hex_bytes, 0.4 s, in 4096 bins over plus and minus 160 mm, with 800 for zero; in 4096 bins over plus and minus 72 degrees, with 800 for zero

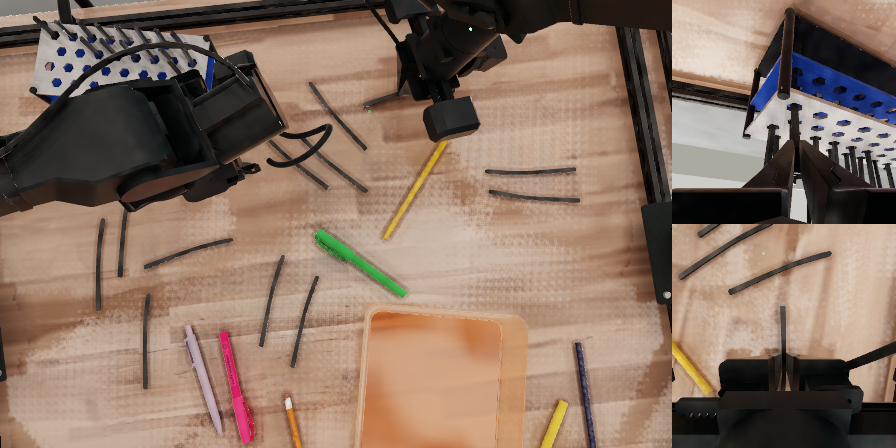R 89 685 256, -32 94 -10, -30 0 95, 3. L -172 575 215, -18 76 62, -94 6 -34, 3. Camera 699, 0 99 12, 100 0 0

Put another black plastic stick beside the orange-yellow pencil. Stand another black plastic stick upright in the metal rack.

80D7FA7B2807801800CDE7CE7FA7AB7FE804802C56
